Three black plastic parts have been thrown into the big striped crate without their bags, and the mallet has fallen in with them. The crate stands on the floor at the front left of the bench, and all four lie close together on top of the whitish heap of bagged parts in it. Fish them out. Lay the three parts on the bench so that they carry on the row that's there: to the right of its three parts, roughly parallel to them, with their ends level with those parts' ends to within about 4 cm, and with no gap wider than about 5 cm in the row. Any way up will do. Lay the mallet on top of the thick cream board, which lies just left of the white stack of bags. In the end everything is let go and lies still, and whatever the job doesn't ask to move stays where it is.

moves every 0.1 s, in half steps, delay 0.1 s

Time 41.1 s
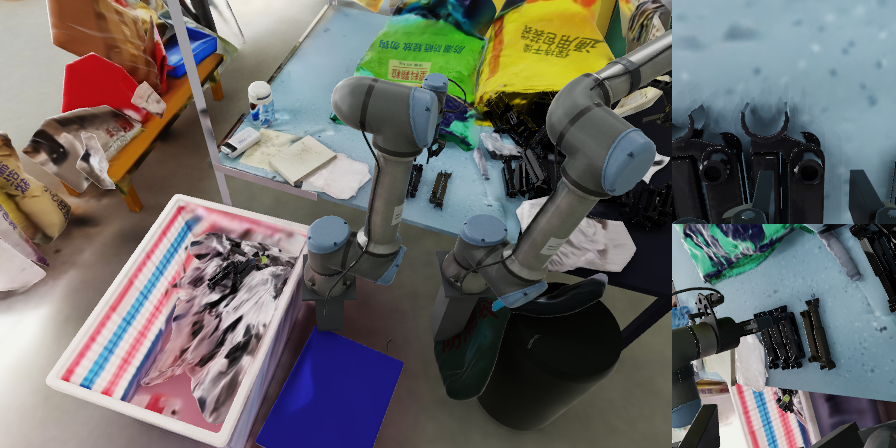C551 R693691500435566537552574458088 L576788549501600500596499471038

L501524498
L501522498
L501520498
L501512498
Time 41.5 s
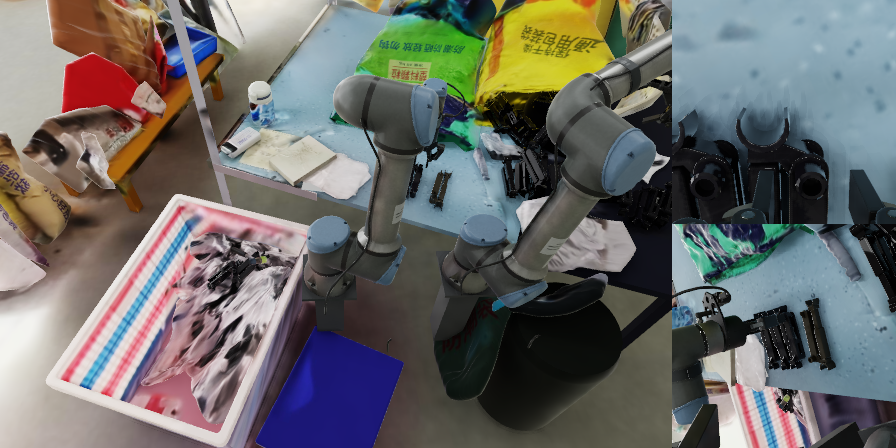C551 R693691500435566537552574458088 L576792549501600500596499471038

L501512498
L501512498
L501512498
L501506498499500502462
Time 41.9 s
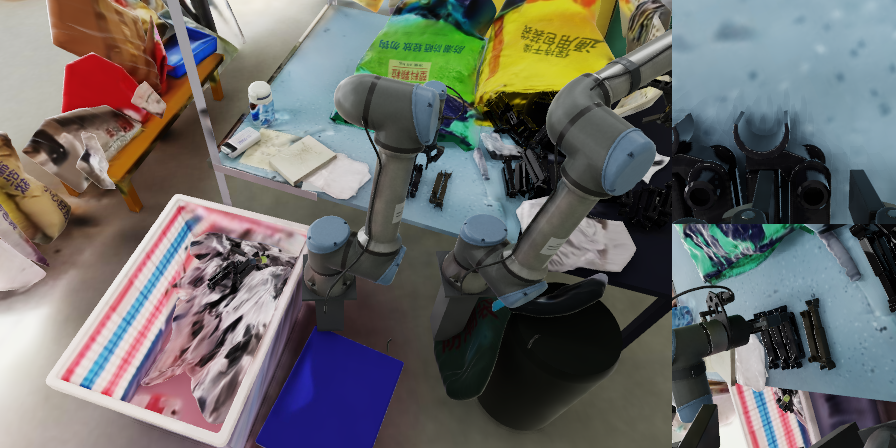C551 R693691500435566537552574458088 L576794549501600500596499471038

L501502498499500502462
L501502498499500502463
L502500501500500500479
L502500501500500500483
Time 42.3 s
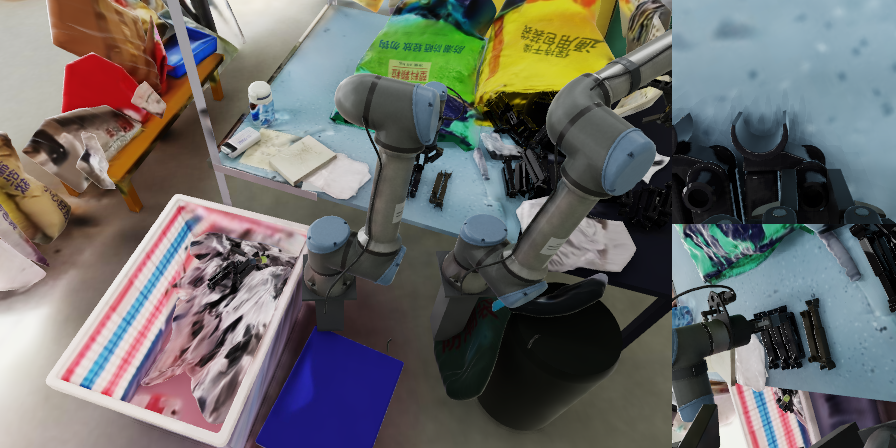C551 R693691500435566537552574458088 L576794549500600500596500471016

L502500501500500500483
L501500498500500500483
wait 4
L504500499
L507500498
L511500497
L509500496
L509500498
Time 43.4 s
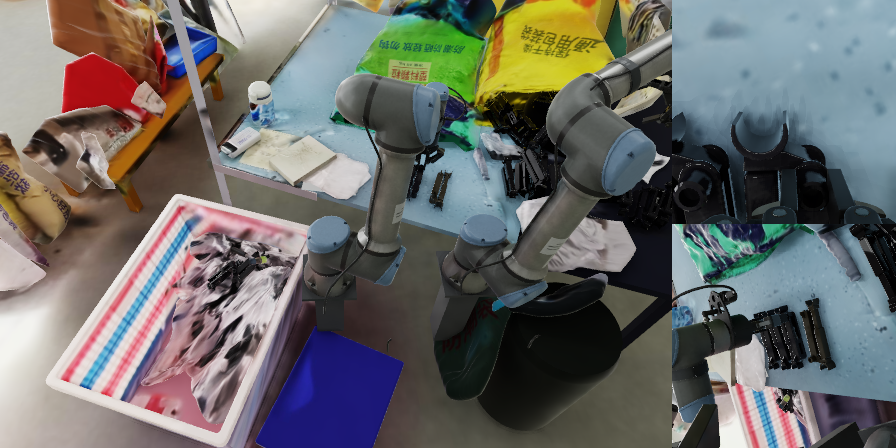C551 R693691500435566537552574458088 L577794548500600500596500471016

L506500500
L506500500
L506500500
L506500500
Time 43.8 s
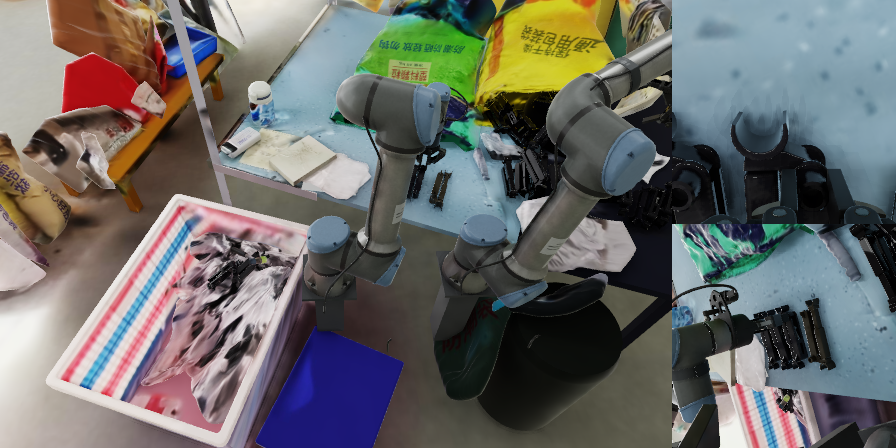C551 R693691500435566537552574458088 L578794548500600500596500471016

L506500500
L506500500
L506500500500502500490
L506500500
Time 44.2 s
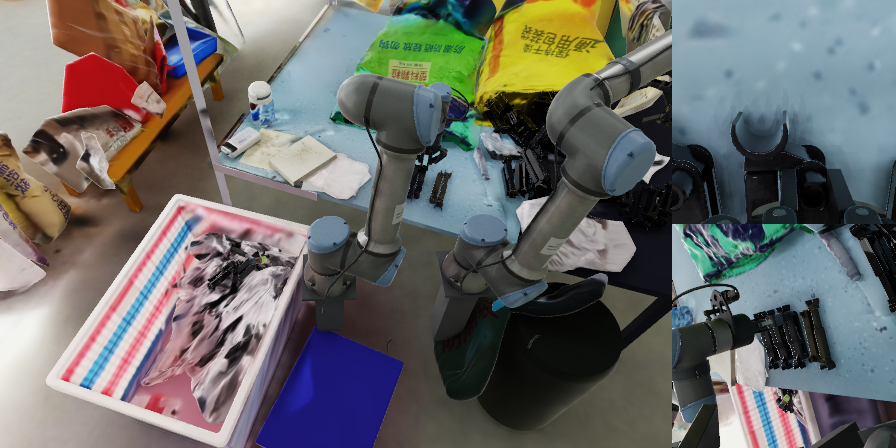C551 R693691500435566537552574458088 L579794548500600500596500471016

L506500500
L506500500
L506500500
L506500500500502500490
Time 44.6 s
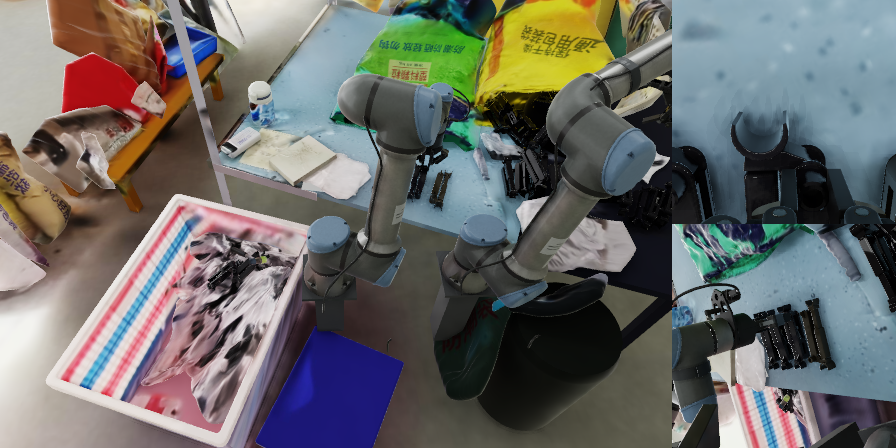C551 R693691500435566537552574458088 L580794547500600500595500470016

L504500499
hold
hold
hold
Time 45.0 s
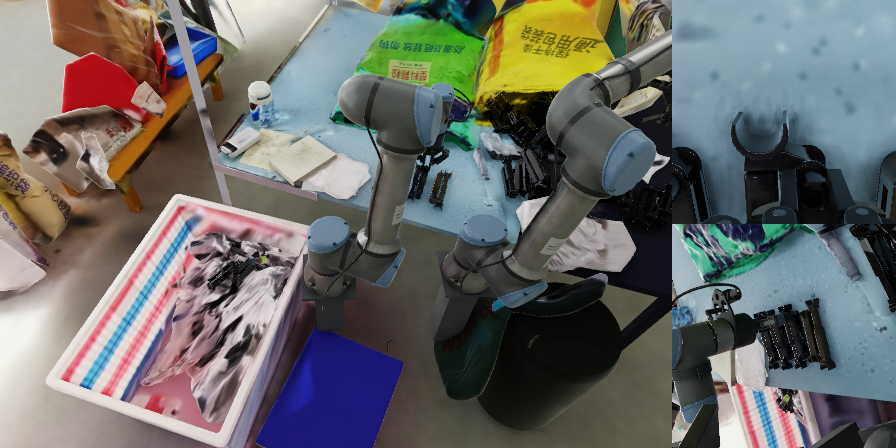C551 R693691500435566537552574458088 L581794547500600500595500469016

hold
L500500500500500500519
L500500500500500500519
L500500500500500500519
L500500500500500500511
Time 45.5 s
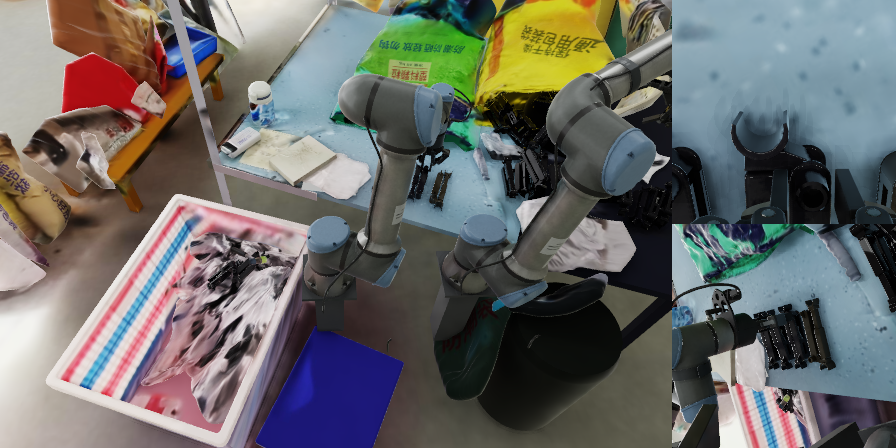C551 R693691500435566537552574458088 L581794547500600500595500469035

hold
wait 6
L500488500
L500476500
L499464502
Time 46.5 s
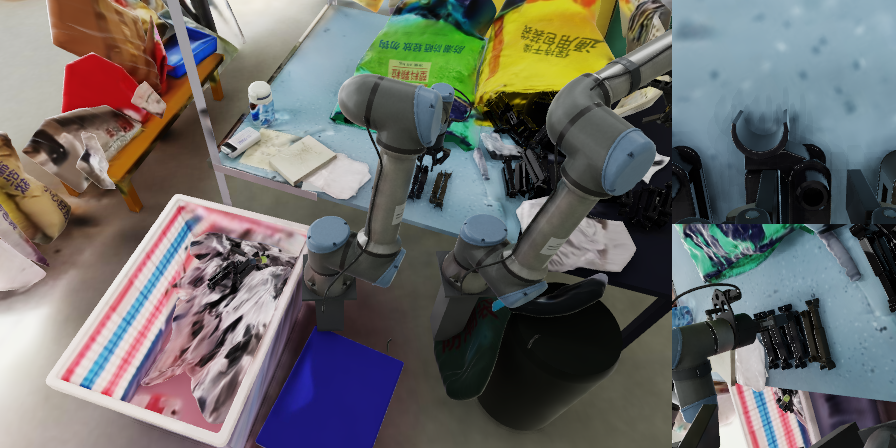C551 R693691500435566537552574458088 L581793547500600499595500469035

L501464502
L501464502
L500464500
L500464500
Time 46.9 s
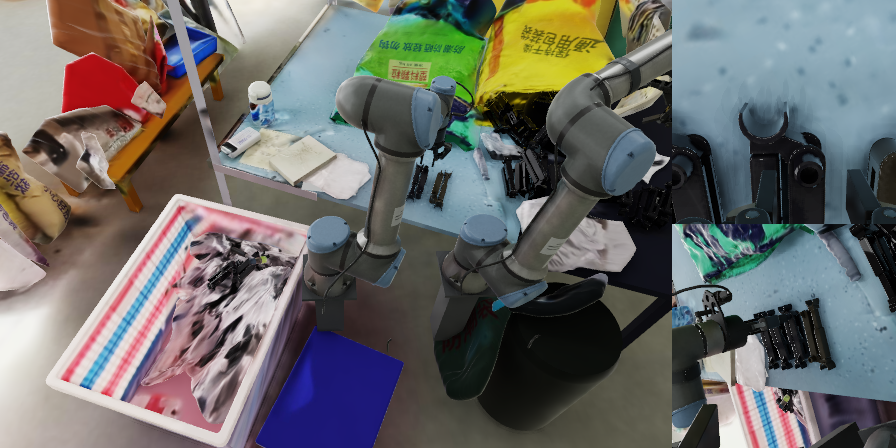C551 R693691500435566537552574458088 L581788547500600499595500469035

L500472500
L501484502
L499494502
hold
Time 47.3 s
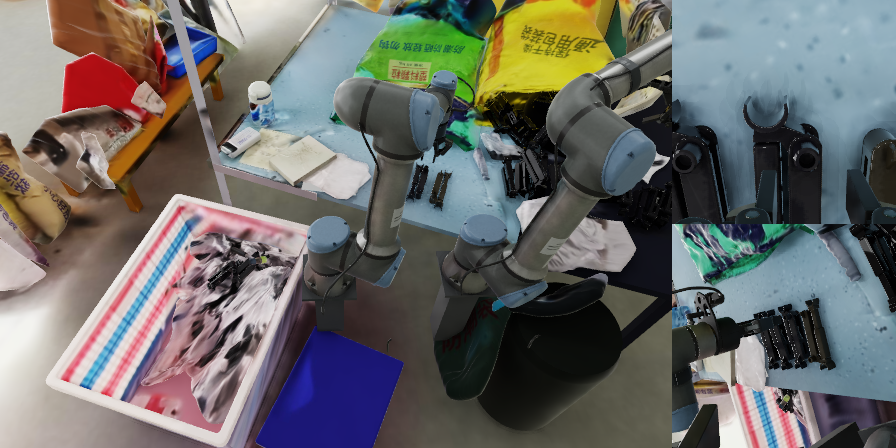C551 R693691500435566537552574458088 L581784547500600499595500469035

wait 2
L493498504
L476494514500494500500
L447492527501486498500
L416488538502476499500
L386486546503468497500
